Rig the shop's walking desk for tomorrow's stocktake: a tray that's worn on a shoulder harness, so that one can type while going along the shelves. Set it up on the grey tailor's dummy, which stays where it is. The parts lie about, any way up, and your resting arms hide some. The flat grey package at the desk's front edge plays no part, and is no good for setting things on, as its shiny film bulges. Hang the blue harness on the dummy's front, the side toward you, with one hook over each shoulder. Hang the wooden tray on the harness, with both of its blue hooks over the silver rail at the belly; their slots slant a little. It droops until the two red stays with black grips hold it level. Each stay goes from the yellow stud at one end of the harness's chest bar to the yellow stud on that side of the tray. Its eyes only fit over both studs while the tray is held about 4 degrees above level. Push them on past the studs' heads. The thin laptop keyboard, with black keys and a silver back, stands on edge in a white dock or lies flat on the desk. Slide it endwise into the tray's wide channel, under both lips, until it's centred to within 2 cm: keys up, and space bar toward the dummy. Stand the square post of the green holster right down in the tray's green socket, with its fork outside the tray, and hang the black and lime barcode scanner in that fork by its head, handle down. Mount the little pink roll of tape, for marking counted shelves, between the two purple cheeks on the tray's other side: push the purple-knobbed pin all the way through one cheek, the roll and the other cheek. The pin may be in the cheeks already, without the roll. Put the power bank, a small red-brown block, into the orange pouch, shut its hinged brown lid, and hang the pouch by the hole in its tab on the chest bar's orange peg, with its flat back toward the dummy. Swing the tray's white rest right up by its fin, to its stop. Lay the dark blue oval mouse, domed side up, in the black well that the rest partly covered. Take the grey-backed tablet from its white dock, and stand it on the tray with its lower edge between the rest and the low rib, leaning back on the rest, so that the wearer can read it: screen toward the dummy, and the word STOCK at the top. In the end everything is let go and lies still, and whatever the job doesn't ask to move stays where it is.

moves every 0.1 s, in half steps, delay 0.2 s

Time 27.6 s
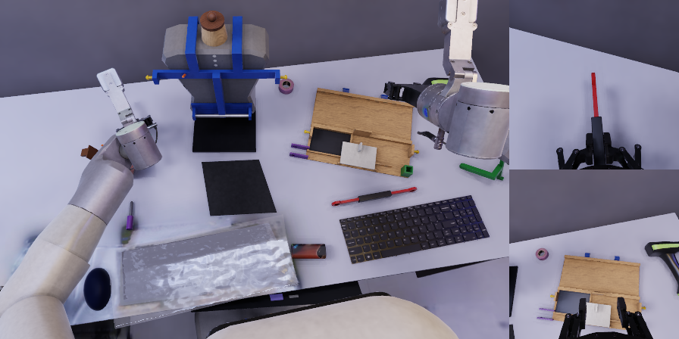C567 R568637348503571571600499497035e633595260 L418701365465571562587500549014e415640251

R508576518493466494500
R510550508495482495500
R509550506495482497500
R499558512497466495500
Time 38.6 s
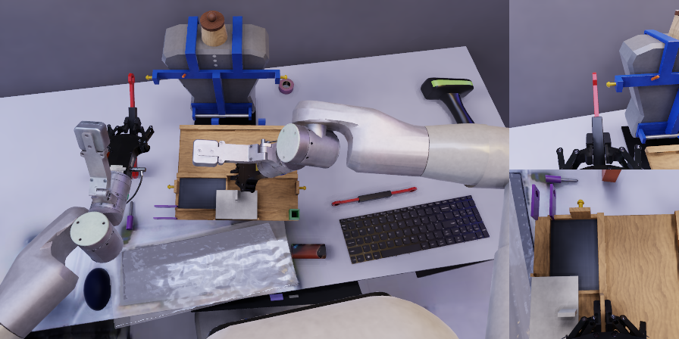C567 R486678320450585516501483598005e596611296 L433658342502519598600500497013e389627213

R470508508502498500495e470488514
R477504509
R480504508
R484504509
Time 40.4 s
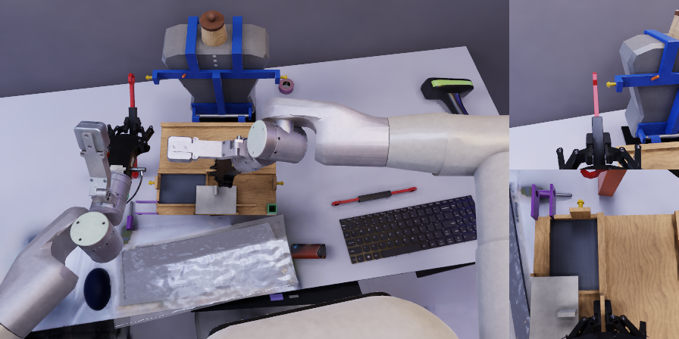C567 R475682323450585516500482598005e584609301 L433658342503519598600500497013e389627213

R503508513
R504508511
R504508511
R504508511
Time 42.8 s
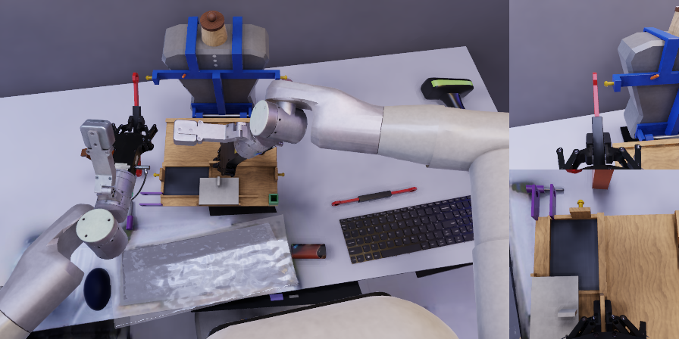C567 R476685330450586507500492600005e582608301 L435661344503520598600500497014e390629216

R500488502487500501495 L508508512
R501486506490502500495 L510508512
R501488506490500500495 L508508512
R501488504490500500495 L508506512
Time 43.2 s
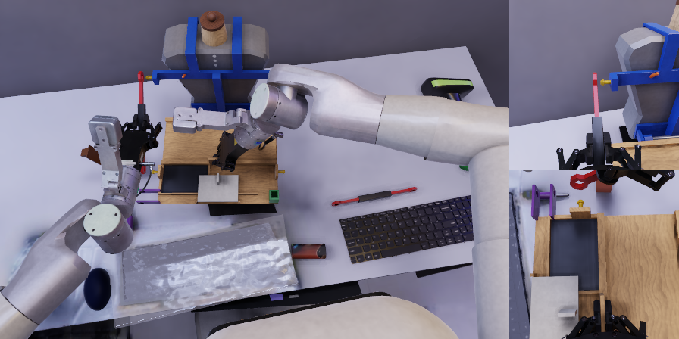C567 R476682330450586500500500600005e580606302 L437662347502520598600500497014e391631218

R501488506490500500495 L508508512
R502492502494500499495 L504504509
L503502505
hold
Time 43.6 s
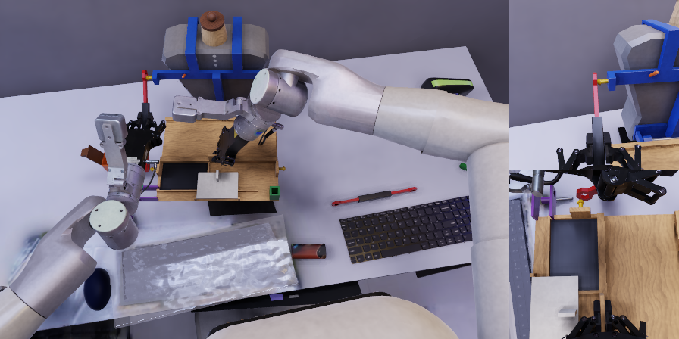C567 R476680331450586494500507600005e579604302 L438664348502520598600500497014e392633220

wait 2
L497500497502498500490
L493500492
L492502490502498498490
L493502494
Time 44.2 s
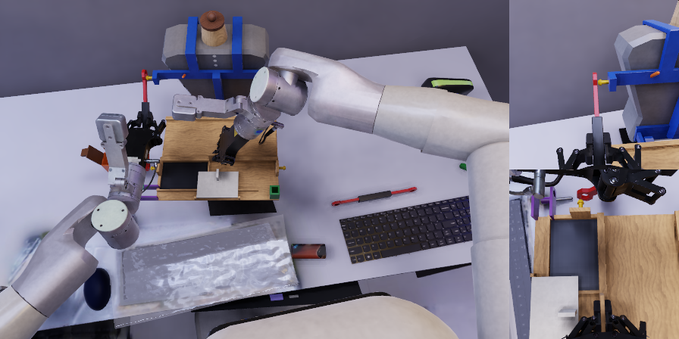C567 R476680331450586494500507600005e579604302 L438664349502520598600501498014e392633221

L497502497
hold
hold
hold
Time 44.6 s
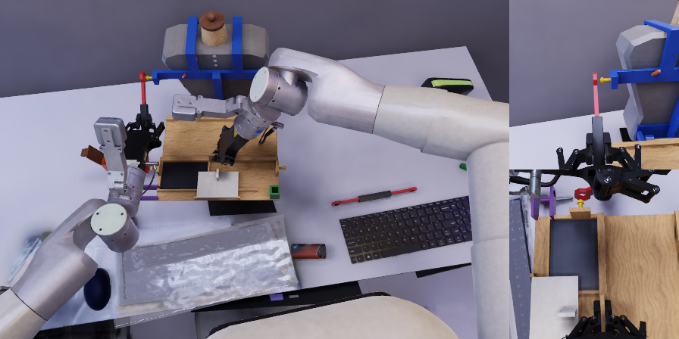C567 R476680331450586494500507600005e579604302 L437664348501519598600500499014e392633220

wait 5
L502500500
L506500499
L508500500
L514500501
L516502500
L520502500
L520502500
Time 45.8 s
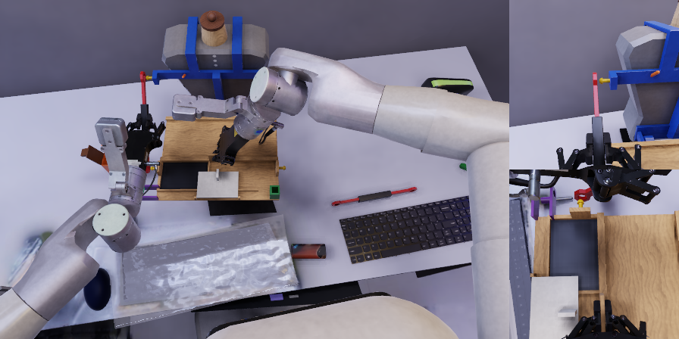C567 R476680331450586494500507600005e579604302 L438664348500518598600500500014e393633220

L518502500
L522502501
L500500500500500500490
hold
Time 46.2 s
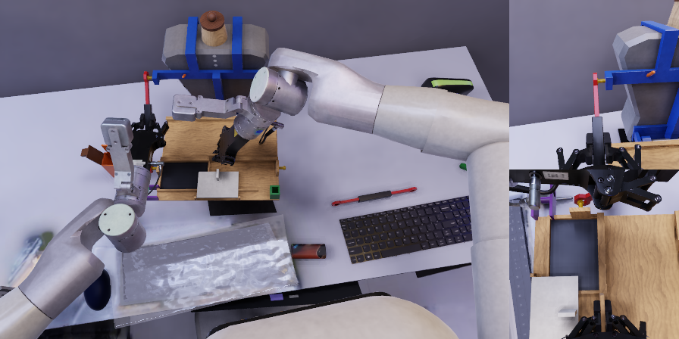C567 R476680331450586494500507600005e579604302 L439664348499518598600501501013e393634221

hold
hold
hold
L496500501
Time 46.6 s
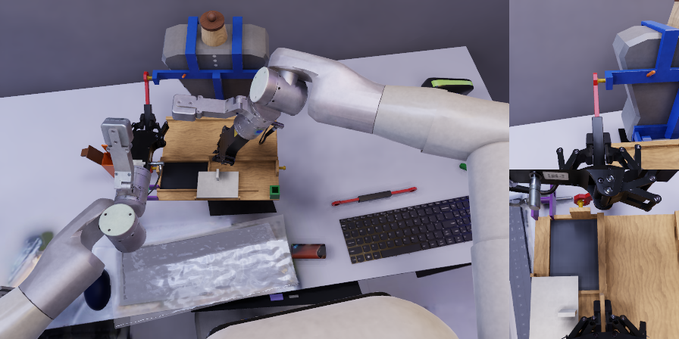C567 R476680331450586494500507600005e579604302 L439664348499518598600501500013e393634221

L490502500500500498490
L484502500
L484502500500500498490
L490500500
L494502501
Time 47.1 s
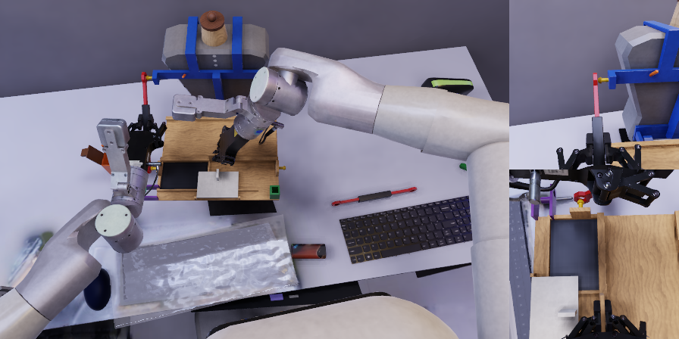C567 R476680331450586494500507600005e579604302 L438664347500518598600499500013e393634220

L498500502
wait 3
L502500500
hold
L506500499
L508500500
L514500501
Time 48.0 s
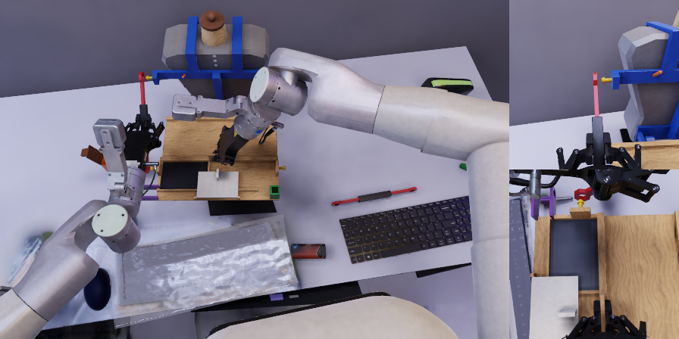C567 R476680331450586494500507600005e579604302 L437664347500518598600499500013e393634220

L516502500
L518502500
L518502500
L523502499
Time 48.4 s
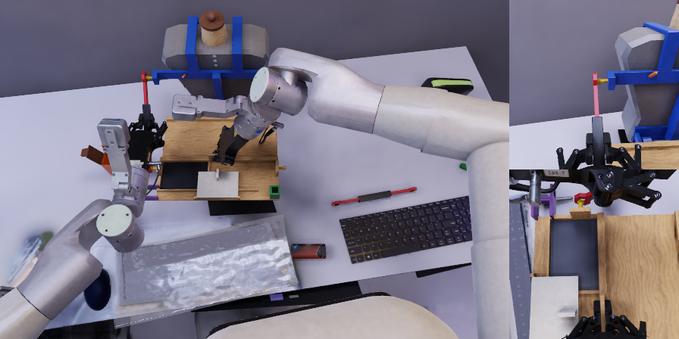C567 R476680331450586494500507600005e579604302 L439664348499518598600499501013e393634221

L527502498
L500500500500500500490
hold
hold
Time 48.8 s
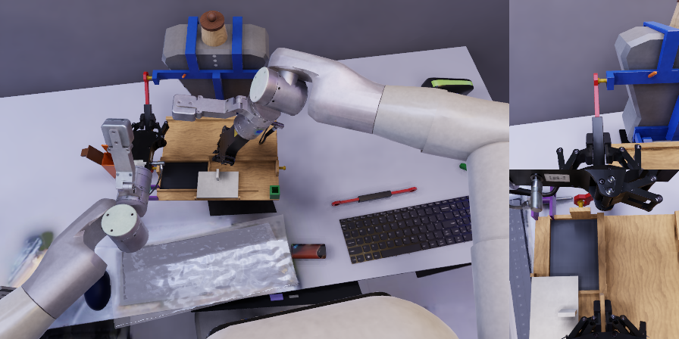C567 R476680331450586494500507600005e579604302 L439664348498518598600500502013e394635221

hold
hold
L496500499
L490500500
L484502499502500498490
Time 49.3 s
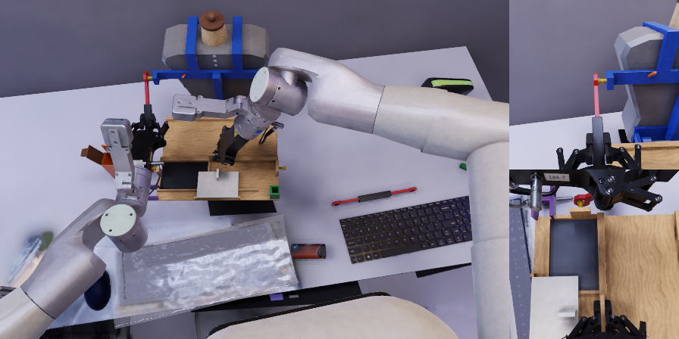C567 R476680331450586494500507600005e579604302 L439664348499518598600500501013e393635221

L484500500
L490504500
L496500499
hold
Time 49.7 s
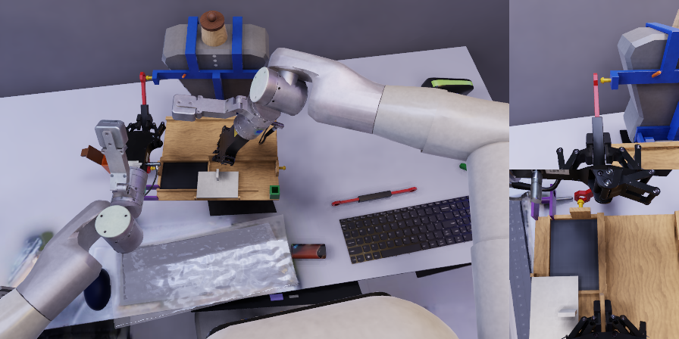C567 R476680331450586494500507600005e579604302 L437664348499517599600499501013e393634220

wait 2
L500500500
L504500501
L508500500502502500490
L513500499
L515502499
L518502500
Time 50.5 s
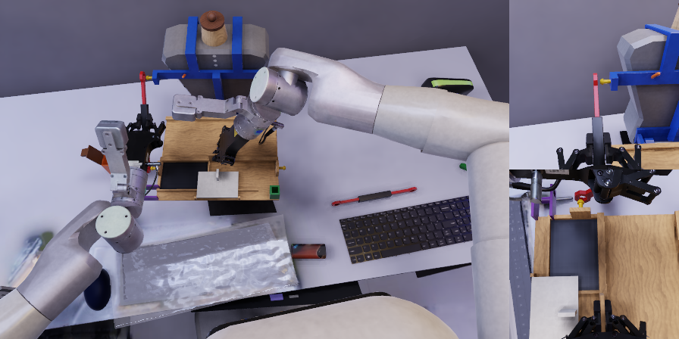C567 R476680331450586494500507600005e579604302 L438664348500516599600499501013e393634220

L518502500
L523502499
L527504500
L500500500500500500490
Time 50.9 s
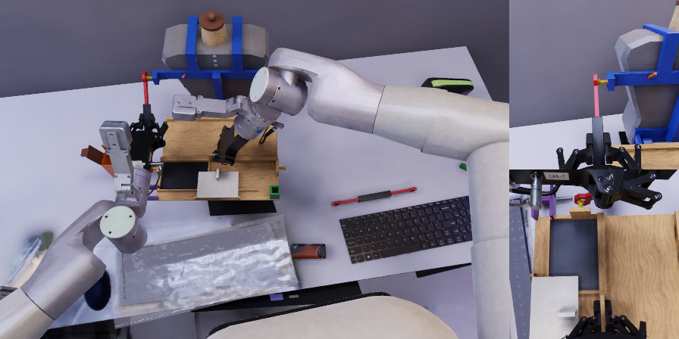C567 R476680331450586494500507600005e579604302 L439664348499516599600499502013e394635221

L500500500
hold
hold
hold
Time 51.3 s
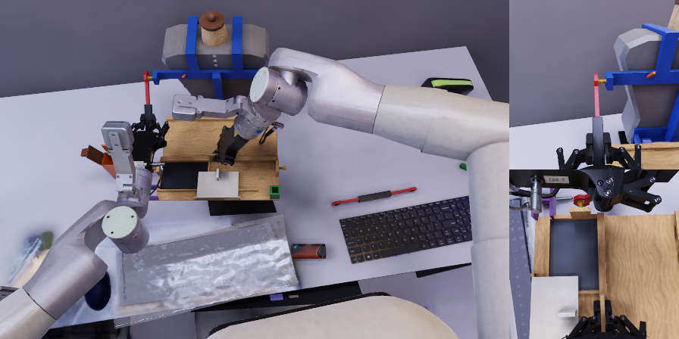C567 R476680331450586494500507600005e579604302 L439664348498516599600500502014e394635221

L496500501
L490500500
L484502500502500498490
L484500500
L490504500
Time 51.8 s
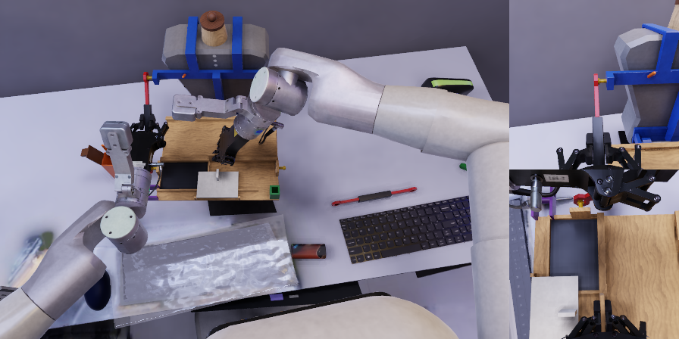C567 R476680331450586494500507600005e579604302 L439664348499515599600499501014e393635221

L496500501
hold
hold
hold
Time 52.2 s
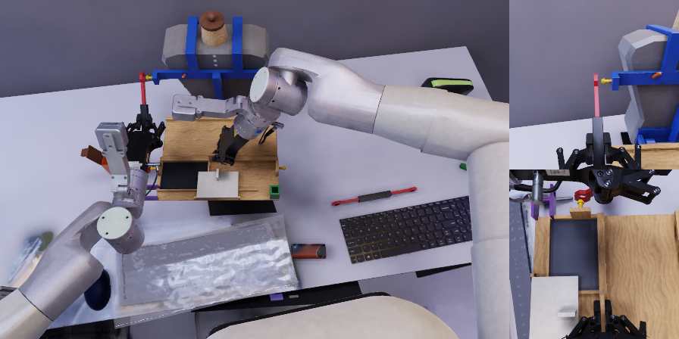C567 R476680331450586494500507600005e579604302 L437664348499515599600499501014e393635220

L500498498
L505498497498500502490
L505498497
hold
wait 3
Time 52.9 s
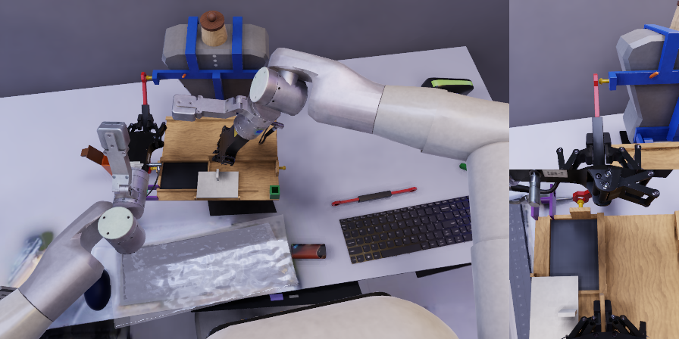C567 R476680331450586494500507600005e579604302 L438664347499516599600499501014e393635220

L500500500
L502500500
L508500500
L512500501
L518500500
L518502500
L520502500
L518502500
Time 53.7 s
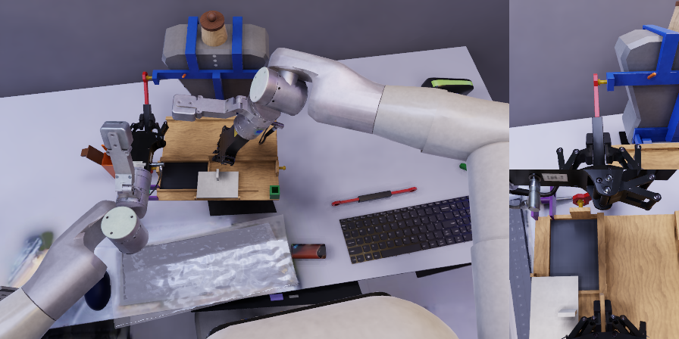C567 R476680331450586494500507600005e579604302 L439663347498516599600499502014e394635221

L513502499
L508502500
L504502499
L504502499
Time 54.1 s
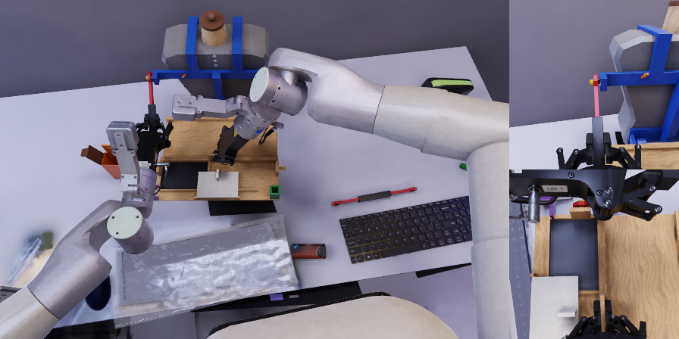C567 R476680331450586494500507600005e579604302 L442663347498516599600499502014e394636222

hold
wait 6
L500500500500500500520
L500500500500500500520
L500500500500500500516
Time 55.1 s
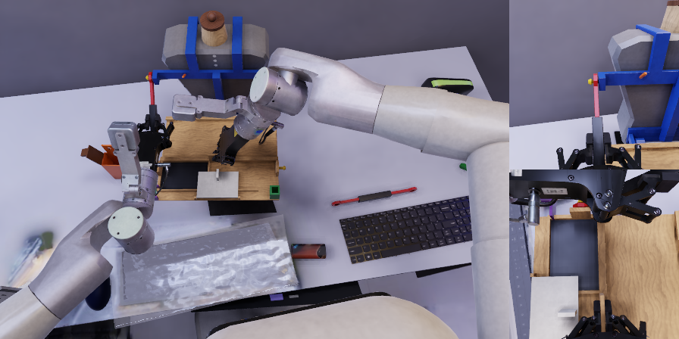C567 R476680331450586494500507600005e579604302 L442664347499516599600499501015e394636222

hold
hold
hold
hold
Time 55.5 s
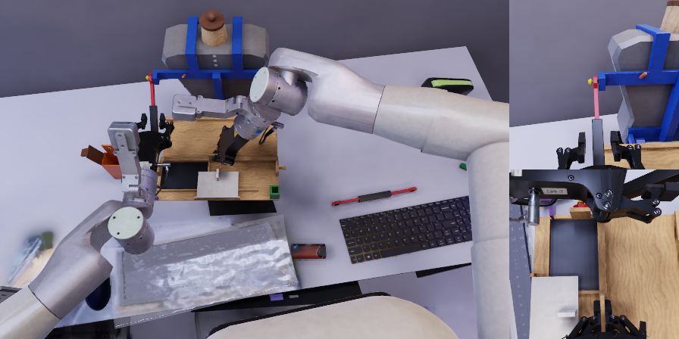C567 R476680331450586494500507600005e579604302 L442664347499516599600499501032e394636221

L500496480
L501494459
R498504500504500501495 L499494449
R498510498508500502495 L499494449
R500512498510500500495 L499498469
R502512498510500500495 L498502489
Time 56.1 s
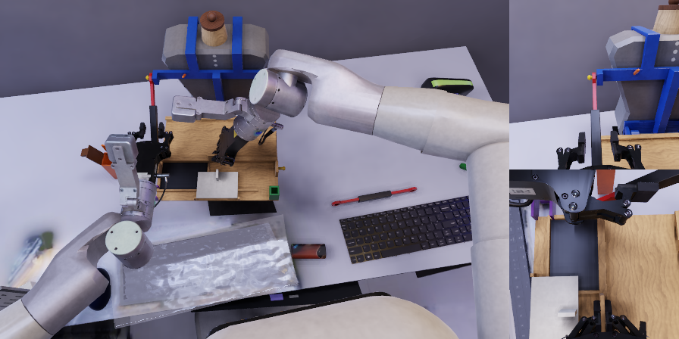C567 R476680331450586496500505600005e579604302 L443662339499515599600499501032e392634218

R502506498506500499517 L496500499
R502502500502500500517
R502500500500500500514
R504502501
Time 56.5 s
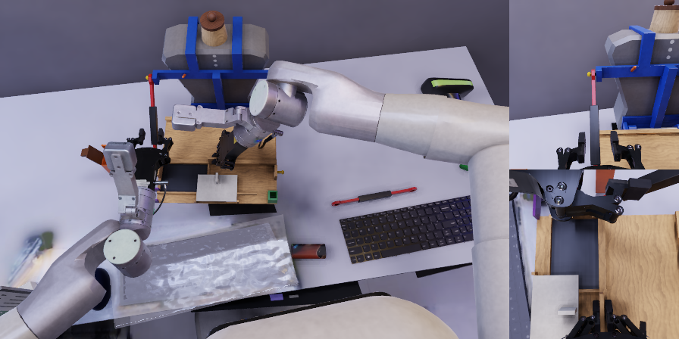C567 R476682330450586500500500600013e580606302 L443662337499516599600499501032e391633215

R504504501
R504504501
R504502501
R512488501
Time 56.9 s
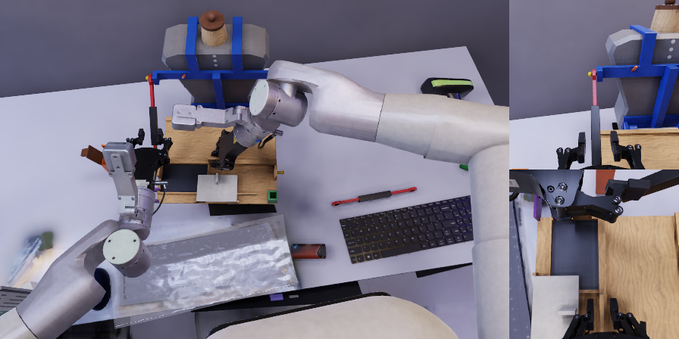C567 R476681330449586500500500600021e581605302 L442662337499516599600499501032e391633215

R518478500
R518472502
R512484503
R510488502
R510488500
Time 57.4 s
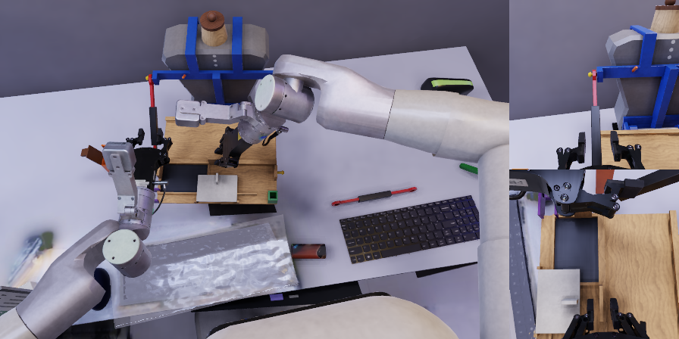C567 R478678330450586500500500600021e583604302 L442662337499516599600499501032e391633215

R510486500
R510486500
R510488500
R510488500
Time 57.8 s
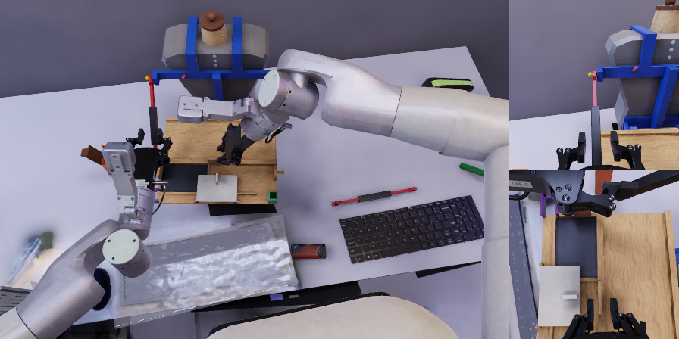C567 R480675331450586500500500600021e585602301 L442662337499516599600499501032e391633215

R508490500
R504494499
hold
hold
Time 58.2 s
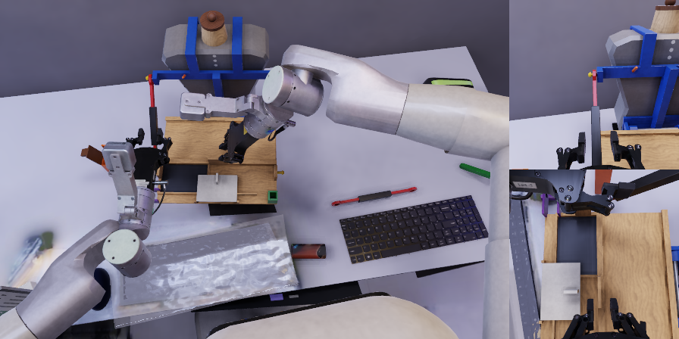C567 R481673331450586500500500600021e586601301 L442662337499516599600499501032e391633215

hold
hold
R516500503501500496515
R530498505499498494515
R553498512500496490509
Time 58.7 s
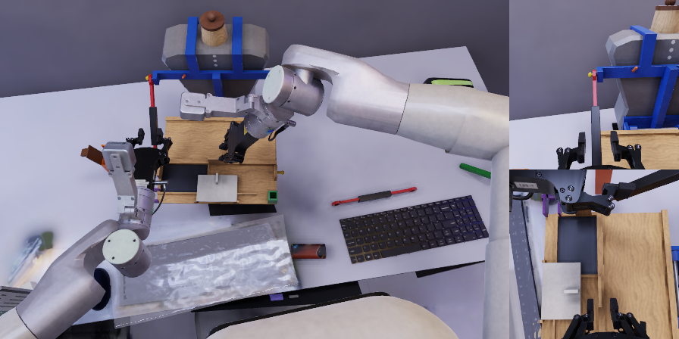C567 R482673330450587500500500600023e587600301 L442662337499516599600499501032e391633215

R567500519503496486500
R572500524503498484500
R571502522503496484500
R573502522503496484500
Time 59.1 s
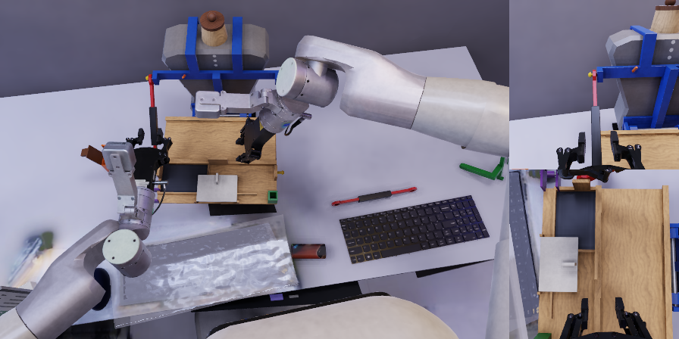C567 R492673332457590499497500600035e590596300 L442662337499516599600499501032e391633215

R552502516503498488500
R553506510503498488500
R567512504501496486500
R574514506501496484500
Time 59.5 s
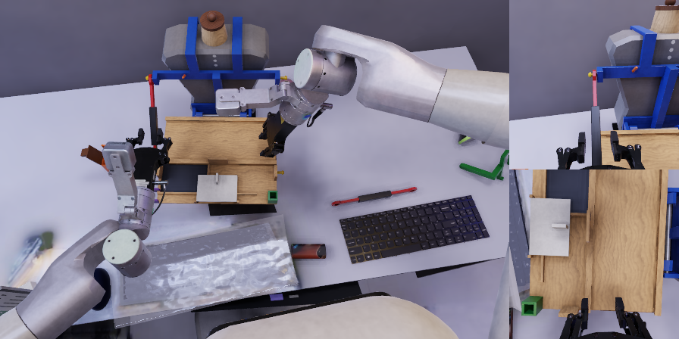C567 R505673335466594499494499600035e594592298 L442662337499516599600499501032e391633215

R552508505503498488500
R548514496503498488500e518502492
R560524487501496484500e523504489
R568530480500496484500
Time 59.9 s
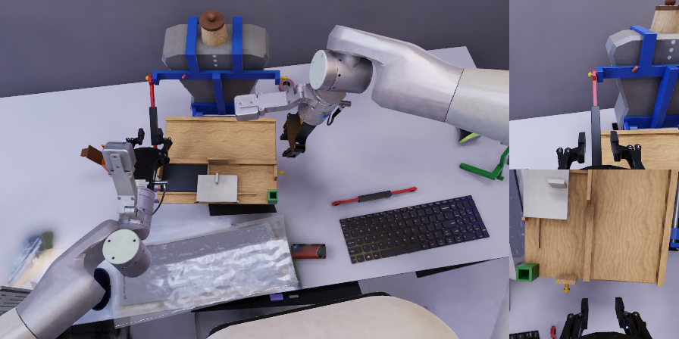C567 R517675336475597500492498600035e598589296 L442662337499516599600499501032e391633215

R550522486501498488500
R548518486501498488500
R557524482501496484500
R566530478502496482500
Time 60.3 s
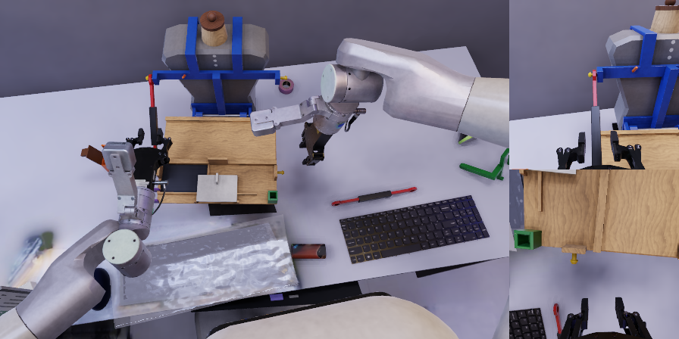C567 R528680333485599500489498599035e602589294 L442662337499516599600499501032e391633215

R547520484501498488500
R547520482501498488500
R558524478501496484500
R568528472501496484500
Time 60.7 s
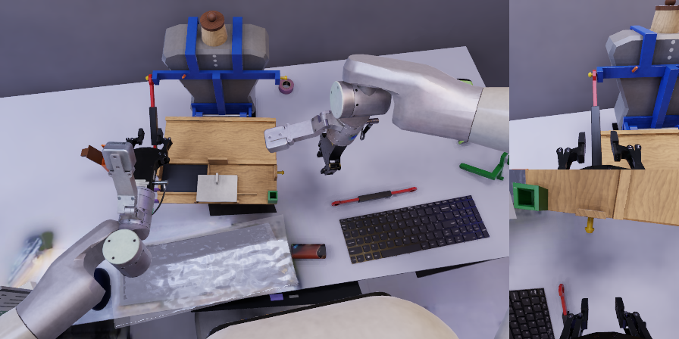C567 R539685329496600501487499599035e605588292 L442662337499516599600499501032e391633215

R547518482501498488500
R547520482501500488500
R556524478501498484500
R564528471501496484500
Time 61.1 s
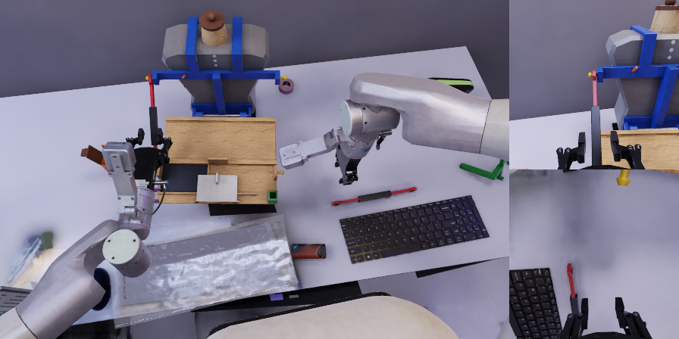C567 R550689325506600502485499599035e608588290 L442662337499516599600499501032e391633215

R545518481501498488500
R538516484500500490500
R536516487502498490500
R532518485500498492500
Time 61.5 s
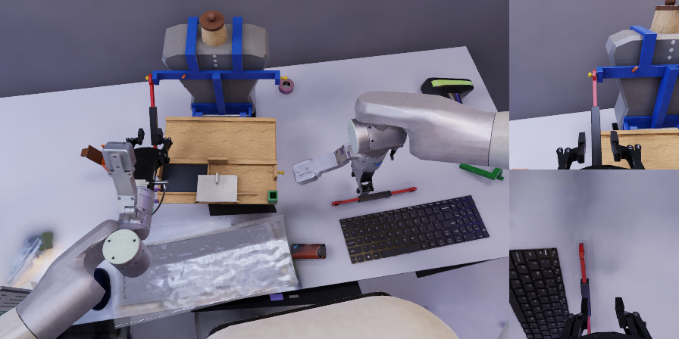C567 R561693321515599503483500599035e610588288 L442662337499516599600499501032e391633215

R527514488500498492500
R523512491501498494500
R518510492501498496500e511516494
R516508491499500496500e511516494
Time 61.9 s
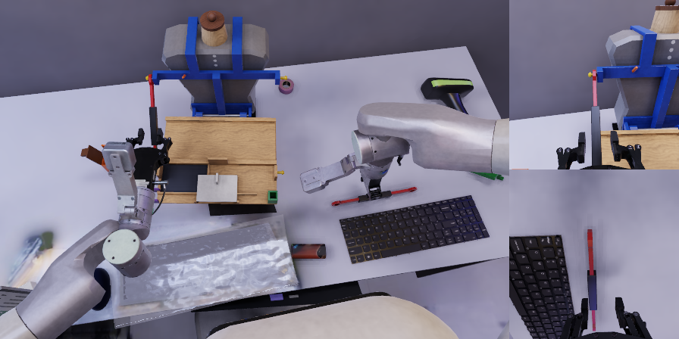C567 R567696319521598504482500598035e611588287 L442662337499516599600499501032e391633215

R513510488499500496500
R514510493
R514510493499500496500
R511508494
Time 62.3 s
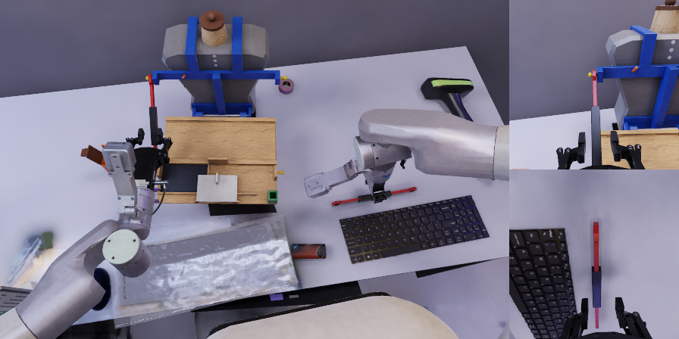C567 R569697318523597505481500598035e613590287 L442662337499516599600499501032e391633215

R507504497
R504502499
hold
hold
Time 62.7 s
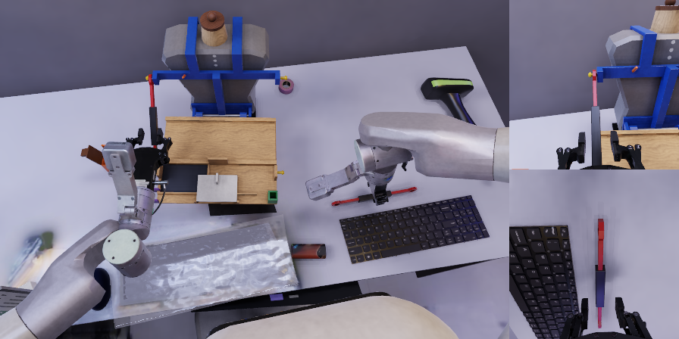C567 R570698317525597504482500598035e613590287 L442662337499516599600499501032e391633215

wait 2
R508518500
R514534501
R514538501
R513536499
R510534500e507528497
R508532500e507528495
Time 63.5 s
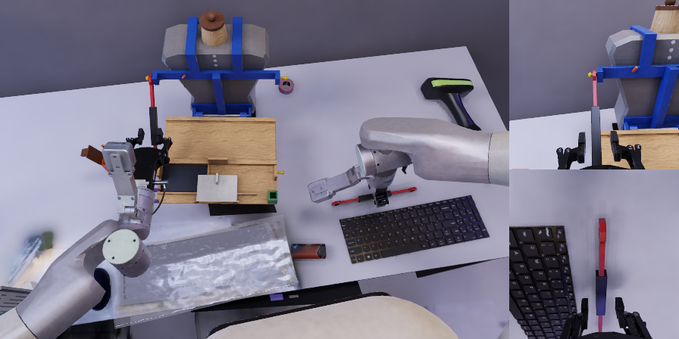C567 R573704317525597505482500598035e613593287 L442662337499516599600499501032e391633215

R505520497500502502465
R502508498500500502465
R498500502502500500478
R498500502500500500486
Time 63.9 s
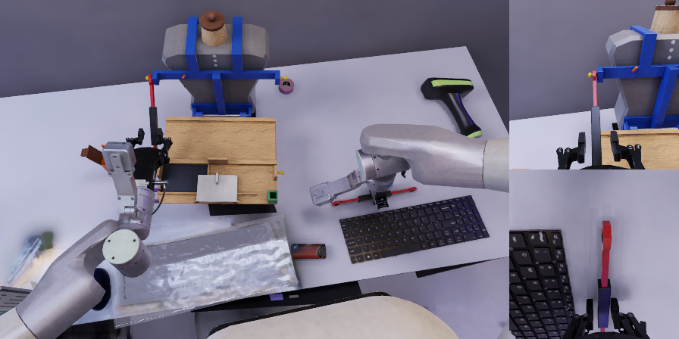C567 R574709317525597504482500598018e614597287 L442662337499516599600499501032e391633215

R498500500500500500486
R498500502500500500486
R498472502
R498444502
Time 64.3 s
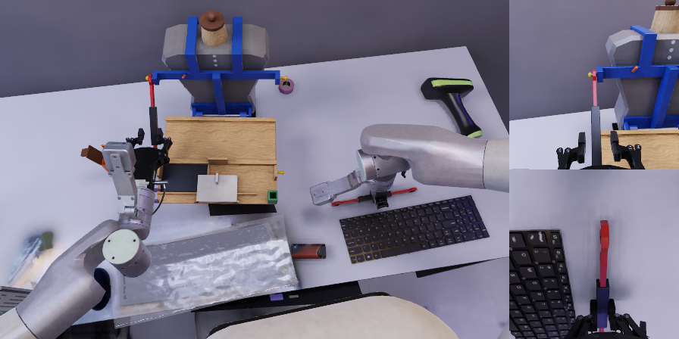C567 R574709317525597505482500598014e614597286 L442662337499516599600499501032e391633215

R498458508
R498484508
hold
hold
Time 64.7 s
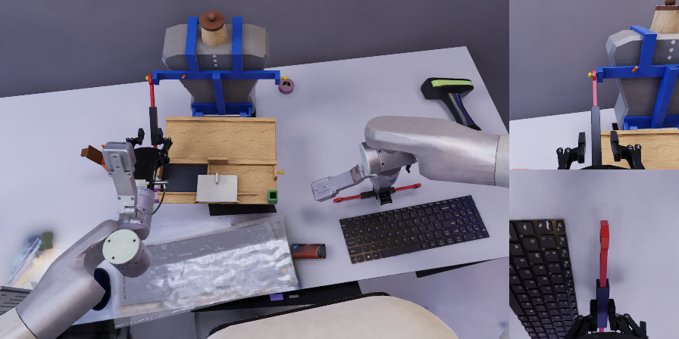C567 R574702317525597504482500598014e615593285 L442662337499516599600499501032e391632215

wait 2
R493494503502494498490 L509498498497508503495
R488490508502490498490 L517496496497514505495
R477480513505482497490 L528494494494524507500
R469474518508476493490 L539496492492532510500
R457466519510468492490 L532496493493534513500
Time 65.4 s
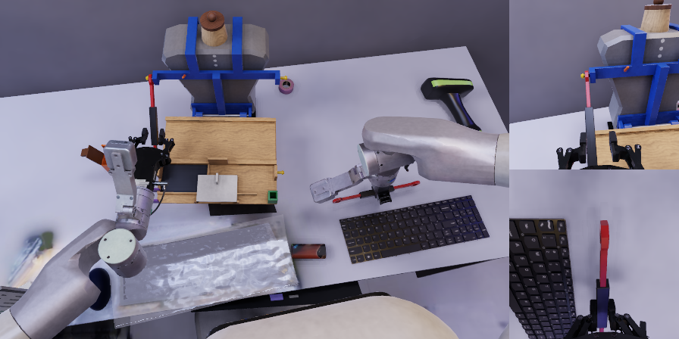C567 R573700318526596507477499597014e614592286 L445661336507518598600502493028e390630214

R452460524512462492490e471480518 L532498495492536510500
R449458526512460490490e472480516 L523504497491534512500
R450458524512462492490 L518504500491534512500
R448458523512462492490 L516508501491534512500
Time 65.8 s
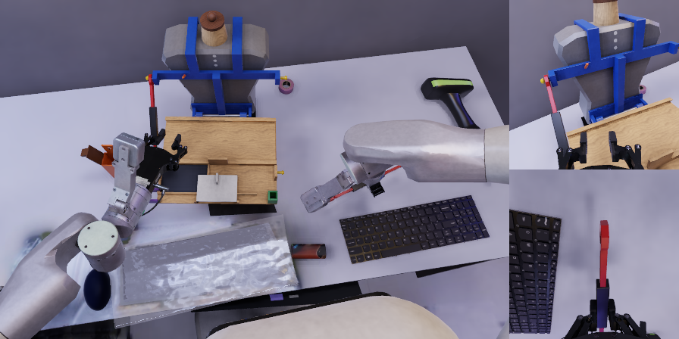C567 R565693323529594521455494589014e608588290 L454661335531525592594508466028e388625213

R452458524512462490490 L514508503491534512500
R450456524513462488490 L515508499489534512500
R450456524515464489490 L516506500491534512500
R450456524515462489490 L516506500491534512500
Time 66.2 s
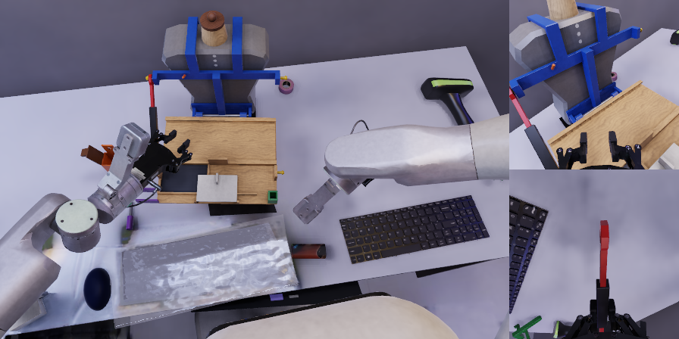C567 R555685328527589536432491573014e602582292 L459663334552535578580512442028e387622215

R450458522513462488490 L516508500489534512500
R450456522513464488490 L517508498489534512500
R450456522515464489490 L517506498489534512500e514508546
R450458522515462489490e474474498 L517506498489534512500e519508553
